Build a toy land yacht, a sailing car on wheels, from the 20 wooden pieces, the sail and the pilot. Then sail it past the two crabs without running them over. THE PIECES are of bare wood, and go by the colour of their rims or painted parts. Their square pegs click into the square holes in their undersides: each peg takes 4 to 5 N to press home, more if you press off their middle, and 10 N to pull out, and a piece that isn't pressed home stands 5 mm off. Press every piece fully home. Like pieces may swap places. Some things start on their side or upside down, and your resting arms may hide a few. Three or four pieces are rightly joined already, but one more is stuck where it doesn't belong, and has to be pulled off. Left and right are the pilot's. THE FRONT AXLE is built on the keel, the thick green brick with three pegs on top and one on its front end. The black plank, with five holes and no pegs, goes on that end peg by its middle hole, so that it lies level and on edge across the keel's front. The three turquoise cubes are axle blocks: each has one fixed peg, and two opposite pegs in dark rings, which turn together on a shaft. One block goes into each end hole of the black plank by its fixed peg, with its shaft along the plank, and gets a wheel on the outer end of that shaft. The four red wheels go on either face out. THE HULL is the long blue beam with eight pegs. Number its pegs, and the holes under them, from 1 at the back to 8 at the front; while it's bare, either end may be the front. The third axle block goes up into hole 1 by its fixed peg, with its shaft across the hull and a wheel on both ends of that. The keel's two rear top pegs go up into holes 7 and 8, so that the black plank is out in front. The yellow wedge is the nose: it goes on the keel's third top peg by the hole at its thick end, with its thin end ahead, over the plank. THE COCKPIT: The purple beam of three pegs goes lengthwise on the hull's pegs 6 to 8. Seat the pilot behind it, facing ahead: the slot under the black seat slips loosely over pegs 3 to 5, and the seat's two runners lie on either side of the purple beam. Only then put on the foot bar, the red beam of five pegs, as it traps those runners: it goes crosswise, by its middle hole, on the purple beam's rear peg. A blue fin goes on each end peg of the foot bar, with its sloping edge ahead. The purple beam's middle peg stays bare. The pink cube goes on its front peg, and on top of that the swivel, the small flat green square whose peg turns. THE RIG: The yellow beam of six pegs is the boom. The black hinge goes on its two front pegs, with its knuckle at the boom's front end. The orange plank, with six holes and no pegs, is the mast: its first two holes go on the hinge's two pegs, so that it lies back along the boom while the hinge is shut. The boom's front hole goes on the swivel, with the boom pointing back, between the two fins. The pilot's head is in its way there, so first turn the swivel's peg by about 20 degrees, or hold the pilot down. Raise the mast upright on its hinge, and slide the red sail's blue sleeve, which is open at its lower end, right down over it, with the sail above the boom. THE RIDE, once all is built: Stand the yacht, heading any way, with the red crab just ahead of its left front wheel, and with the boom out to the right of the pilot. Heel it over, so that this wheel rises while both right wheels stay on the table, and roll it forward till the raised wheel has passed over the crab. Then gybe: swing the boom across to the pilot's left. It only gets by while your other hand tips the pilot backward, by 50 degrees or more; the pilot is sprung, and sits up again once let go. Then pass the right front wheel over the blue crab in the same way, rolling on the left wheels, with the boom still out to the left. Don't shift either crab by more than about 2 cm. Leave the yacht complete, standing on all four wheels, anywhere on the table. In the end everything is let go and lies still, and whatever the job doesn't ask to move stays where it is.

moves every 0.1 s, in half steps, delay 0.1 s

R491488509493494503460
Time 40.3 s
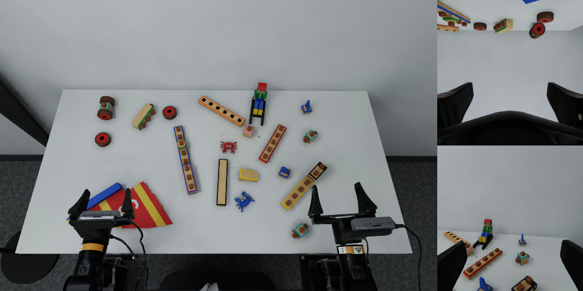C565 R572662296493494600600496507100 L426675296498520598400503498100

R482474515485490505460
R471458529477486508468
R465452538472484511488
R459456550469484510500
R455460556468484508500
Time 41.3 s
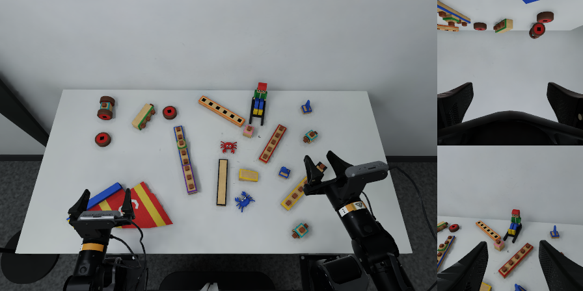C565 R558648312474524593596511524054 L426675296498520598400503498100

R457492550482496499500
R454496554483496497500
R449502556481496498500
R450502554483496497500
R445506554485496496500
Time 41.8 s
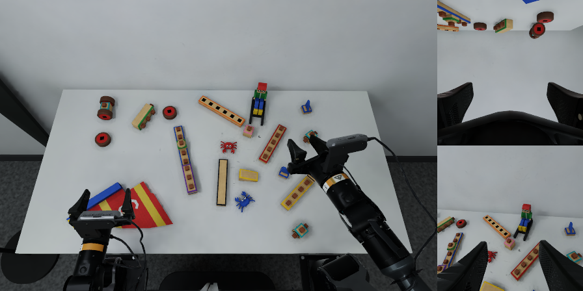C565 R548647323470536588595516526054 L426675296498520598400503498100

R441512553484496494500
R439514554484498494500
R438518552484498494500
R436526551484498494500
R433524550487498495500
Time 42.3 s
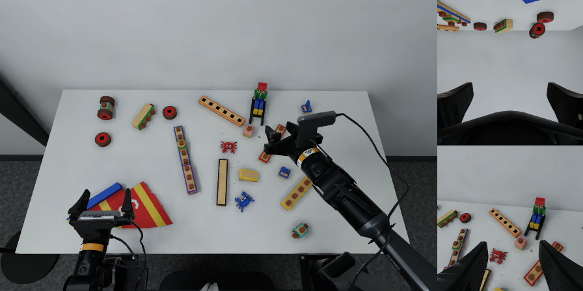C565 R536650334468548582595517527054 L426675296498520598400503498100

R454518534491498495500
R453522532493500494500
R445526534492500493500
R432532540490500493500
R453524528493500494500
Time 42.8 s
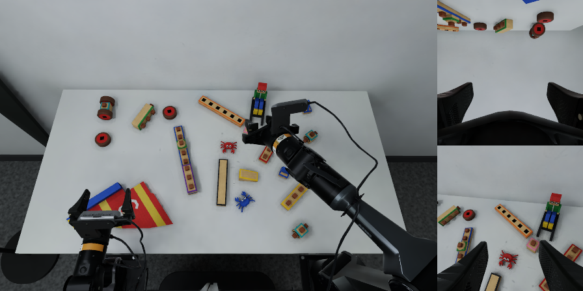C565 R523655341468555577595517527054 L426675296498520598400503498100

R453528526495500494500
R446532527494500492500
R433540531492500493500
R453530522495500494500
R454534519495500494500
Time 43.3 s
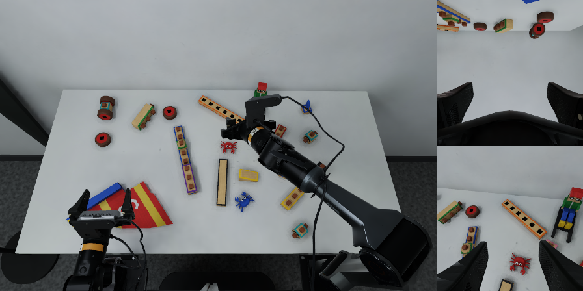C565 R511662346470560574595516526054 L426675296498520598400503498100

R447538520497500493500
R435546521496500491500
R453534517497500493500
R454536514497502493500
R449540512498502492500
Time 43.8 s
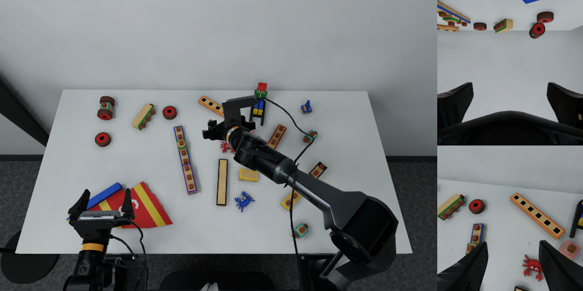C565 R500670349471564571595514526054 L426675296498520598400503498100

R438550513498502492500
R456538509499500494500
R457540507499500494500
R452544506499502494500
R441554505498502492500
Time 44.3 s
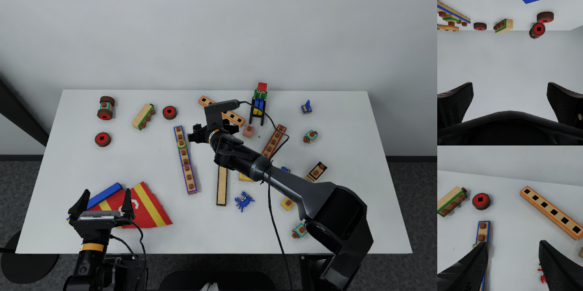C565 R489679351473567570596512526054 L426675296498520598400503498100

R458540504498502492500
R461542500501502493500
R456546500501502493500
R446556498501502493500
R462544498501500493500
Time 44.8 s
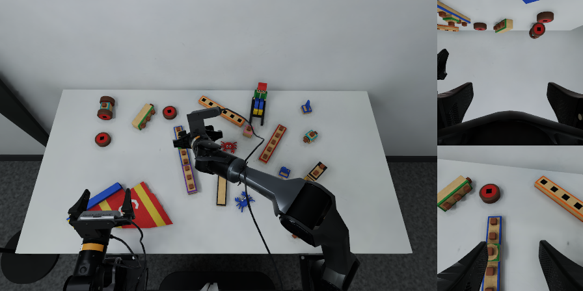C565 R478689350475569569596509525054 L426675296498520598400503498100

R466544498501500493500
R468542502504502494500
R467542500504502494500
R471540498504502494500
R483524501
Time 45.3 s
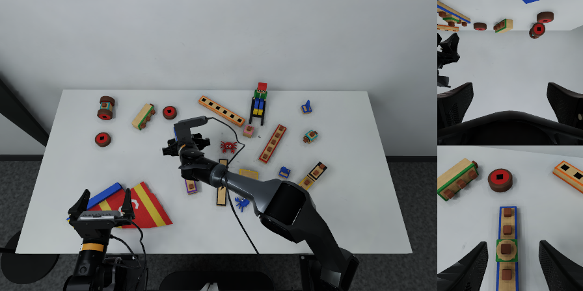C565 R470699348477570568596507526054 L426675296498520598400503498100

R489518509
R494516516
R495516518
R497516517
R499514516
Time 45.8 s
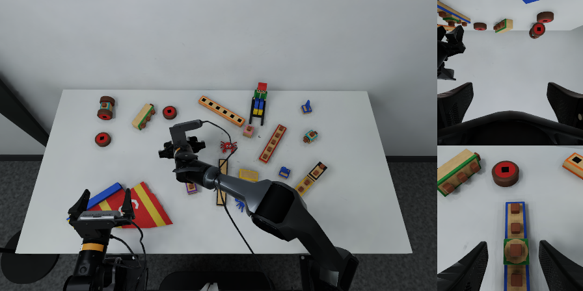C565 R466704349478570568597506525054 L426675296498520598400503498100

R498514514
R496512515
R499510516
R500506513
R503502512
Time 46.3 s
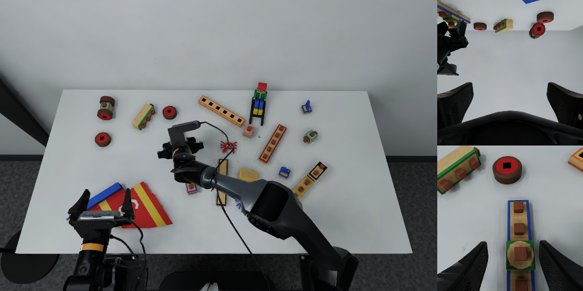C565 R465707350478570568597505525054 L426675296498520598400503498100

R505498511
R505498511
R505498511
R505498511
R505498511
R505498511
R504498509
R503498507
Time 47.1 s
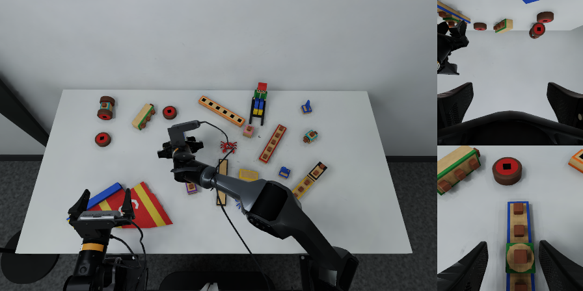C565 R465707351478569569597505526054 L426675296498520598400503498100

hold
hold
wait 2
R503510512501502497500
R505516522
R506516519
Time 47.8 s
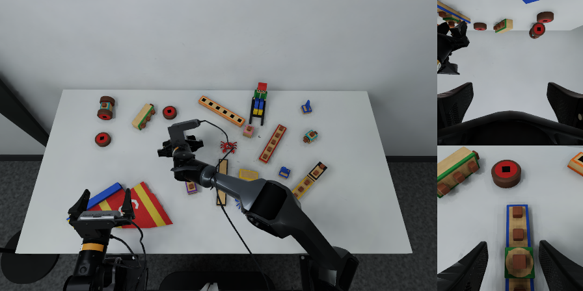C565 R465708352479569569597505525054 L426675296498520598400503498100

R504518518
R499516516
R496514515
R497512512
R496512511
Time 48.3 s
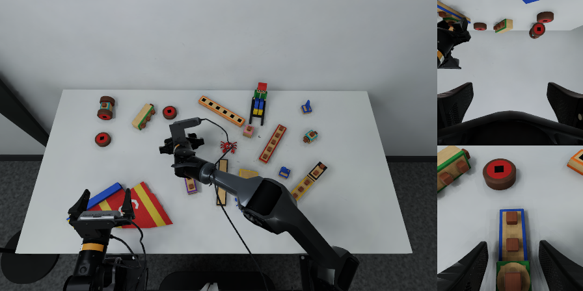C565 R466711356480569570597504524054 L426675296498520598400503498100

R495510509
R494510507
R496510506
R497508503
R497506499
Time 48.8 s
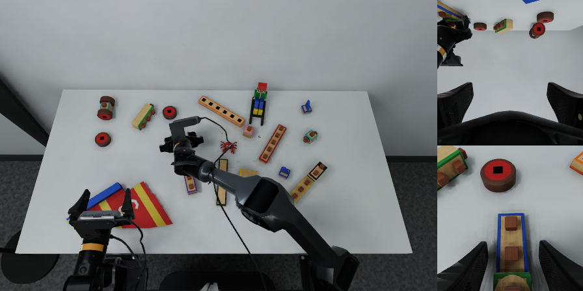C565 R465713358481568570597503524054 L426675296498520598400503498100

R499502498
R498502496
R498502496
R498502496
R498502496499500498463
R498502496499500498463
R498502496499500498478
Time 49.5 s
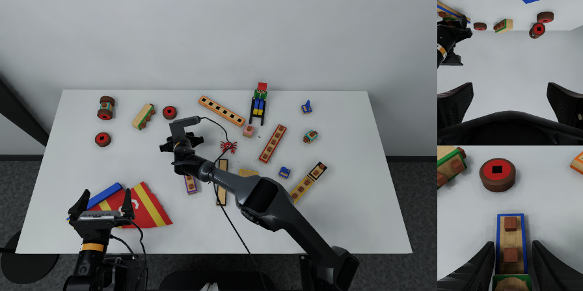C565 R465713359481568570597503524035 L426675296498520598400503498100

R498502496497500499487
R498502496498500501487
R498502496500500500487
R498502496
R498502496
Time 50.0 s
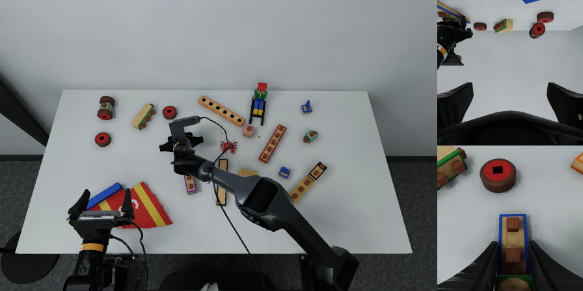C565 R465713359481568570597503524031 L426675296498520598400503498100

R498502496
R498502496
R498502496
R498502496
R498502496
hold
R502472499498500501490 L511488504503504492460
R504442500497502503490 L520478506506508484460
R504430500498502505490 L525472506507510481468
R514410498495508513490 L531458510511512475487
R526398495492514521490 L535448510511514471500
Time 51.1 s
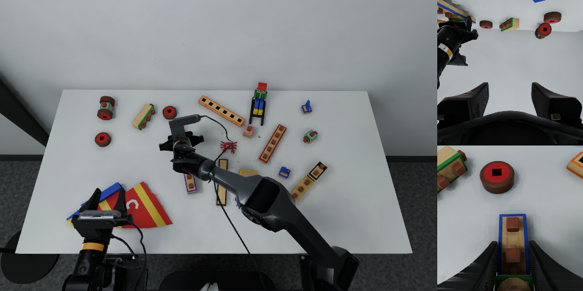C565 R466709358481570569597504523031 L429674296503519598400508501055

R535404495488516523490 L535446510512514468500
R545410488486518522490 L537446509511514466500
R550416484484518523490 L538446511509516463500
R544426482486516522490 L534448511508514465500
R543424478485514525490 L533446509508514465500
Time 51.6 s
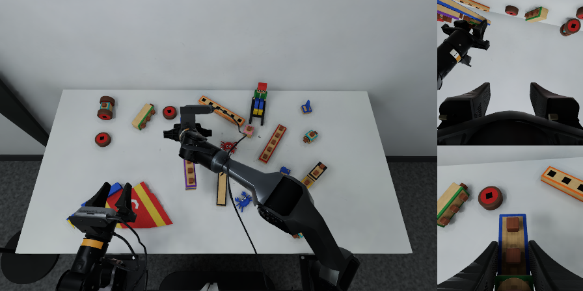C565 R473692357480573565598519509031 L435667298516513598405527512053

R545422473484514527490 L533446509508514464500
R540428473485514525490 L530450508507512466500
R542426467485514525490 L530450508504512465500
R543426465484514527490 L532450507503514463500
R541430464486512526490 L529452506502512466500
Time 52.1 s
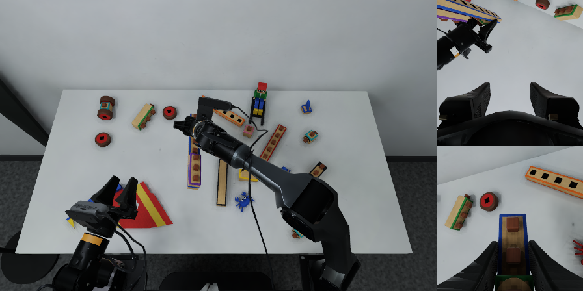C565 R482679353475576560594534495031 L442660300527506596414546521053

R542430461486512528490 L529452506502512466500
R542428457485512529490 L529452506501512464500
R539434456486510526490 L527456507499512465500
R538432452486510528490 L527456507499510465500
R538432448485510529490 L527456507499510463500
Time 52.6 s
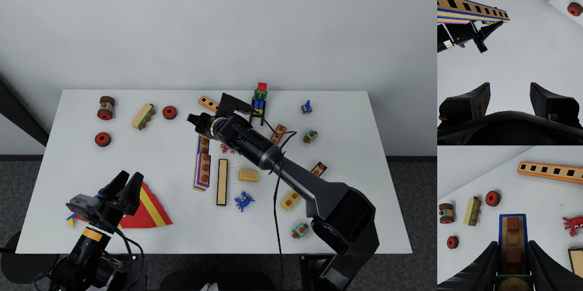C565 R491666345467577555585549482031 L448653301537500593428564528053

R537438450486508528490 L526458508498510466500
R535438447487508530490 L526458508497510464500
R535438442485508531490 L526458508495510465500
R533440443487508530490 L526462508495510465500
R532440439487506530490 L527460507492510464500
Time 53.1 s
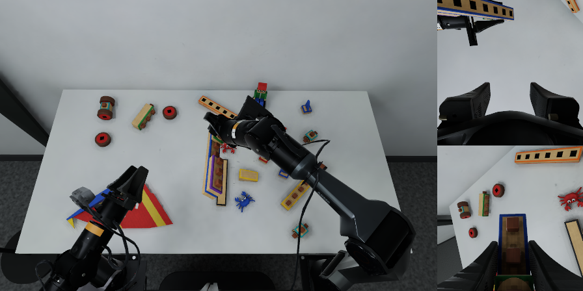C565 R500655336457576550573561470031 L453648302543494590446579531053

R533440437488506532490 L530460508491512460500
R525452449490504526490 L524466509492508468500
R521454449490504526490 L526466510491508465500
R520456447490504526490 L531464510489510461500
R515466460494502520490 L537464509484512455500
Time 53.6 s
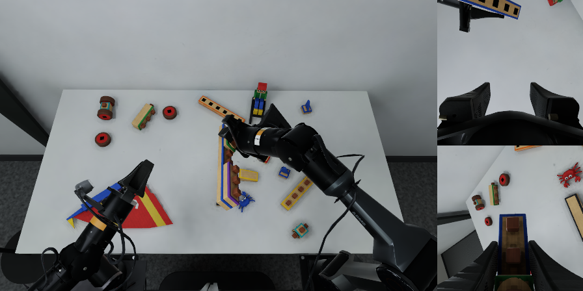C565 R506646326447571546560570461031 L459643303549490587468591528053

R507476477497500512490 L538464511481512454500
R502486490501500506490 L541468512479512455500
R500490496 L543472511479512455500
R500490496 L544476509477510455500
R500488496 L545478508475510454500
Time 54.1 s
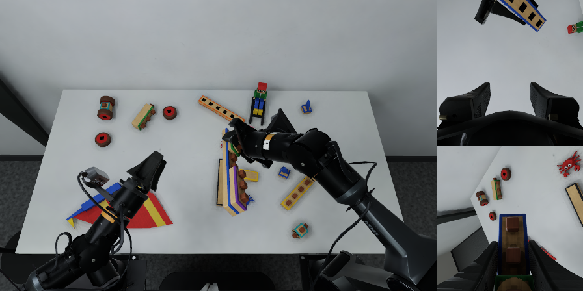C565 R508644322444570545556572459031 L468638304553488584499599515053

R500488496 L545484506473508455500
R498488496 L546488505472508458500
R498488496 L551492501472506458500
R500488496 L553494500470506459500
R500488496 L555500495468504459500
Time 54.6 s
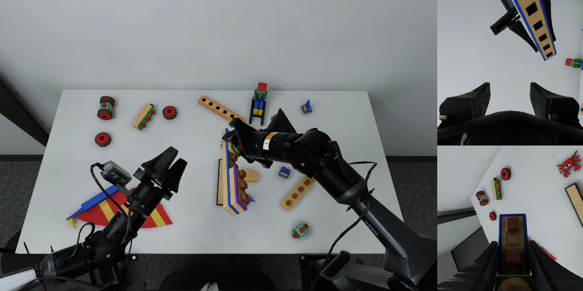C565 R508644322444570545556571459031 L479637305556489582527596494053

R498488496 L555504490469504461500
R498488496 L558510482467502462500
R500488496 L556512479468502464500
R500488496 L539506484477500473500
R498488496 L532506483479498479500
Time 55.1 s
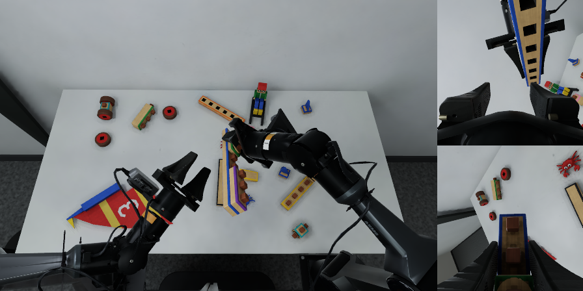C565 R508644322444570545556571459031 L491639301556494582549583472053

R498488496 L531508481483498481500
R498486496 L529508482484498483500
R498486496 L523504487487498486500
R498486496 L520502495491500491500
R498486496 L521500502494500492500
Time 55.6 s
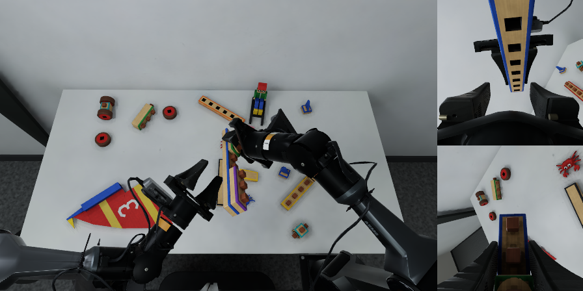C565 R508644322444570545556571458031 L496642298555499583556574464053

R498486496 L520498506497500493500
R498488496 L520498506498500495500
R499492498 L522498505498500496500
R497494499 L523498507498502496500
L520496504
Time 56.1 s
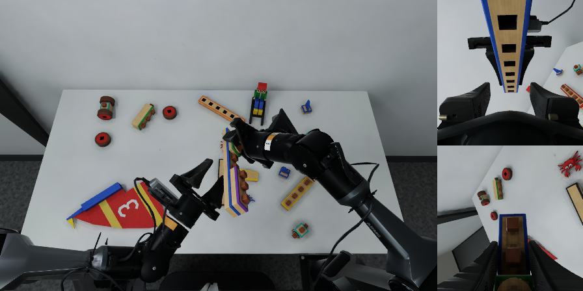C565 R508643322444569545556572459031 L499643299555500584559571462053

L515496500
L512496497
L510496498
L510496498
L510496498
L510496498
L510496498
L508498498
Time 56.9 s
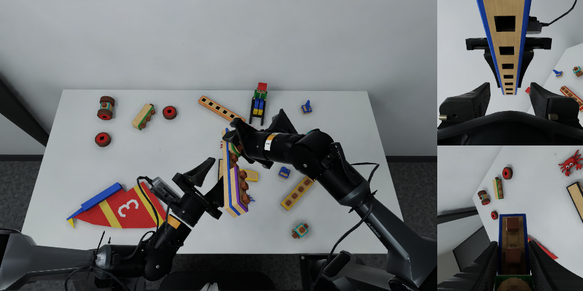C565 R508643322443569545555572459031 L501642299555499584560570461053

L505500498
L502500499
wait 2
L500492500
L500486500498502496500
L507486510
L510490522
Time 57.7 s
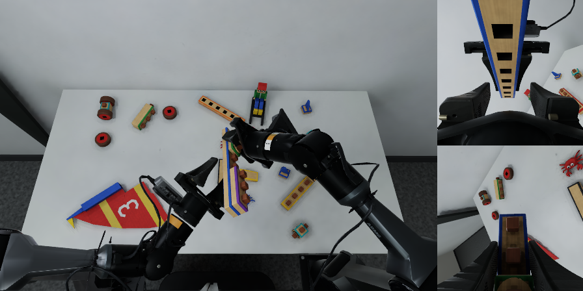C565 R508643322443569545555573459031 L502642300556499583560570460053

L508492518
L514496516
L514498516
L514498516
L511498515
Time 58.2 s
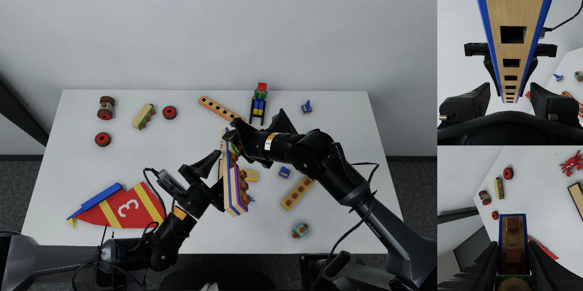C565 R508643322443569545555573459031 L504640303556499583560569460053

L510498513
L509500511
L509500509
L508500507
L504498505
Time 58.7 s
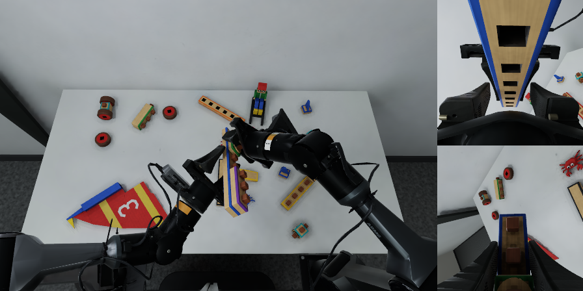C565 R508643322443569545555573459031 L506640306556499583560569460053

L502498504
hold
hold
hold
hold
L500500500502500499464
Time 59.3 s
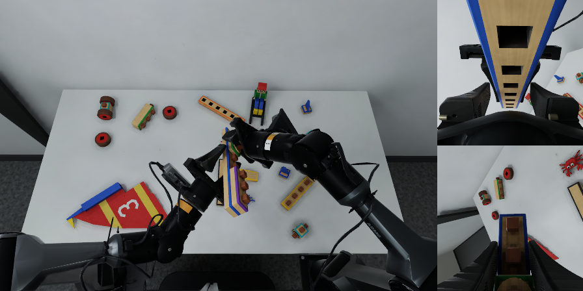C565 R508643322443569545555573459031 L506640307556499583560569460053

L500500500502500499464
L500500500502500499478
L498500501501500502486
L497500499500500500486
L499500498501500502486
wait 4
R502506499499500498523 L498496501502498499490
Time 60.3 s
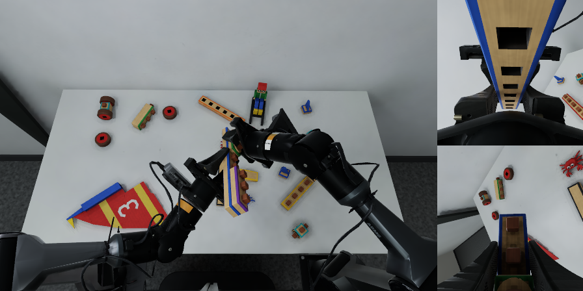C565 R508643322443568545555573459031 L507640307557499582560569460031

R502510499499500498523 L496492502
R502510499499500498515 L496492502
R502510499 L496492502
R502508499 L496492502
R502508499 L496492502
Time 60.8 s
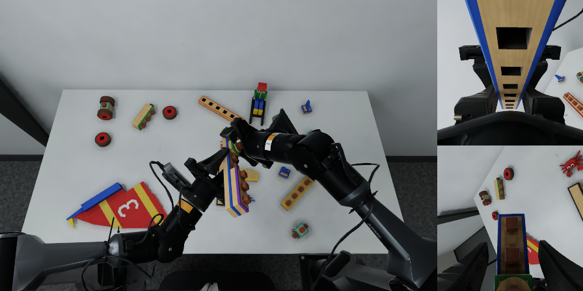C565 R508643322443568546555573459053 L506640307556499583559570460031

R502506499 L496492502
R503508501 L496492502
R503506501 L496492502
R502506499 L498492501
R500506500 L498494501
R500506500 L498494501
R500506500 L498496501
R500506500 L498496501
R500506500 L498496501
R502506499 L498496501
R502506499 L498496501
R500504500 L498496501
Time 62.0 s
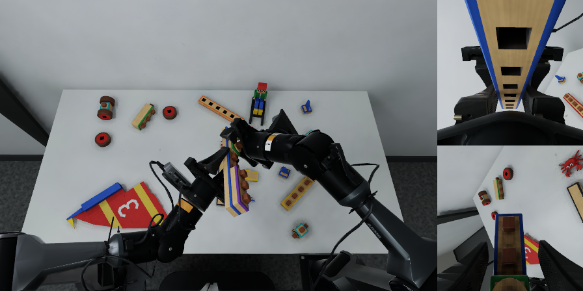C565 R508643322443569545555573459053 L507640307556499583560569460031

L497496499
L498496501
hold
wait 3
R519480489 L502514508494504505490
R536458477 L506528517485506511490
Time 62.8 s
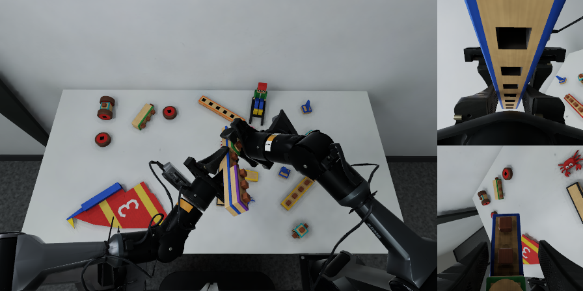C565 R508643322443569545555573459053 L506640307556499583560569460031

R533462476 L507528515487508510490
R541458464495498502500 L507536515482510515490
R545458455488498503500 L506544519480512518490
R542464457488498503500 L507538515481512517490
R523494459480498509500 L505544511477516517490
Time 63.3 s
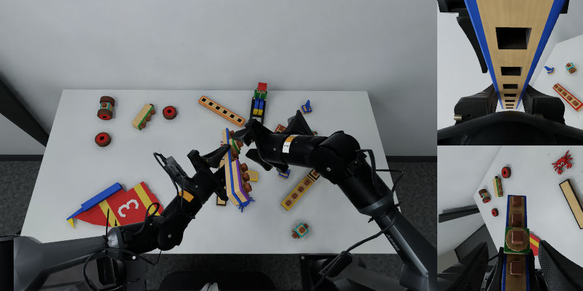C565 R516636316442569543554572457053 L507646311559512580553569450031

R506526460470500516500 L503552512472518520490
R500530471475500512500 L502562508467522519490
R500520480483498506500 L500566500465524520490
R501506488494498501500 L498568492463526519490
R503504492 L496568486462528517490
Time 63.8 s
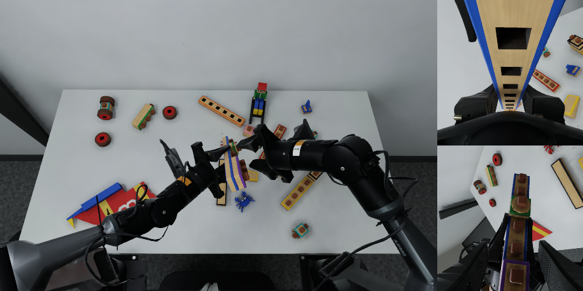C565 R517638312438570535548570447053 L506656314564535568538563432031

R500522485484500507500 L495568480460530514490
R497542475471502513500 L495568474459530512490
R495554469462504517500 L491566467458530510490
R493554470459506521500 L487564462458532508490
R492550473459508521500 L485558456456532505490
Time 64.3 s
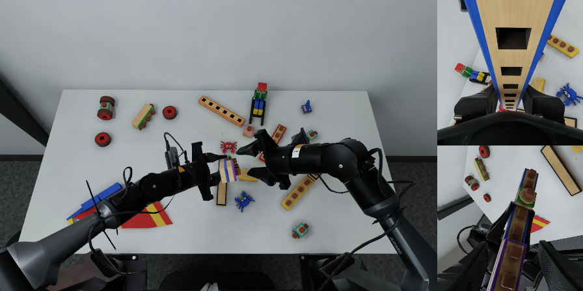C565 R517645309433570526542564436053 L503667312570555545521544413031

R491548476460508523500 L483550453454532501490
R493548479459510521500 L484538450454528497490
R493550484459512521500 L484530450457526493490
R494552487457514522500 L486520456463524491490
R496552491456514520500 L488512459466520489490
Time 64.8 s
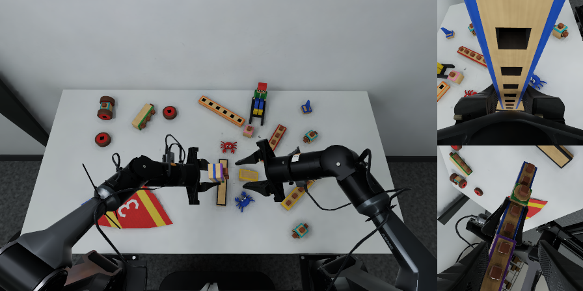C565 R516655305425565514528549417053 L498675306574565516505519402031

R497550493458516519500 L495504469475514489490
R498550495458516519500 L501498478485510491490
R498550495458518519500 L504496485490506493490
R501548497458520519500 L506496489493504494490
R499546498462522517500 L504496489494504496490
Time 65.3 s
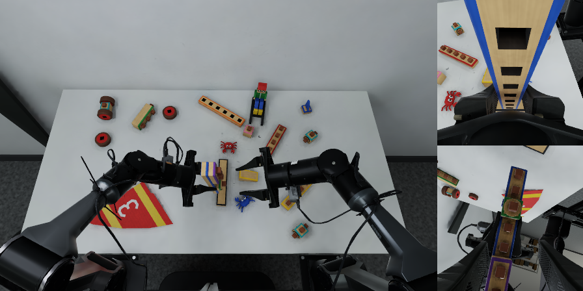C565 R517666304419558507511527404053 L496676304577564506500509400031

R498542501465520516500 L504496489494504496490
R498530501475514512500 L504498489494504496490
R492522502484508507500 L503498488494504496490
R486518502491504504500 L503498488494504496490
R483518501493502503500 L503500488492504497490
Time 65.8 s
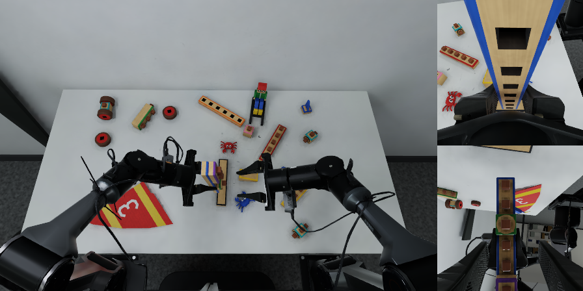C565 R517673305415553507499510401053 L496676304577563506500509400031

R481516498493502503500 L503500488492504497490
R483516497493502503500 L503498488494504496490
R483516497493502503500 L502498486494504496490
R483516497495500502500 L502500486494504496490
R487512495495500502500 L502500486492504497490
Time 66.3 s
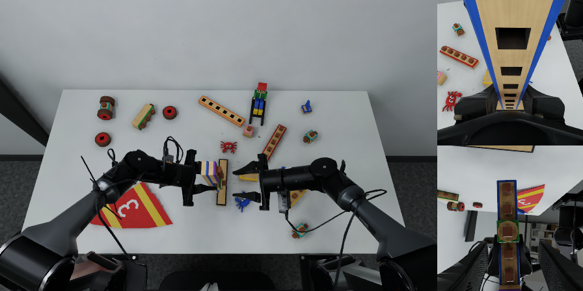C565 R514676305415552508496509400053 L496676304577563506500509400031

R491508495 L503500488492504497490
R495506494 L503498488492504497490
R496506495 L503498488494504496490
R498506495 L502500486494504496490
R498506495 L502500486494504496490
R498504495 L502500486492504497490
R498504495 L502500486492504497490
R498504495 L502500486492502497490
R498504495 L502500486492504497490
R496504495 L502500486494504496490
R498504495 L502500486494504496490
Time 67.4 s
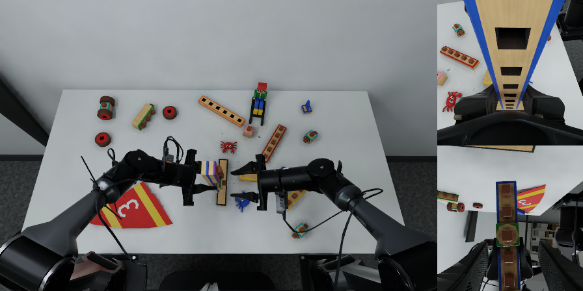C565 R513677305415552508496508400053 L496676304577563506500510400031

R498502495 L502500486494504496490
R498502495 L502500486492504497490
R498500495 L502500486492504497490
R498500495 L502500486492502497490
R498500495 L502500486494504496490
R498500495 L502500486494504496490
R498500495 L502500486494504496490
R498500495 L502500486492504497490
R498500496 L502500486492504497490
R498500496 L502500486492502497490
L502500486494504496490
R498498496 L502500486494504496490
L502500486494504496490
R498498496 L502500486492504497490
L502500486492504497490
L502500486492502497490
R499496507503500501500 L502500486494504496490
R498492519508500503500 L502500486494504496490
R487500519508500503500 L502500486494504496490
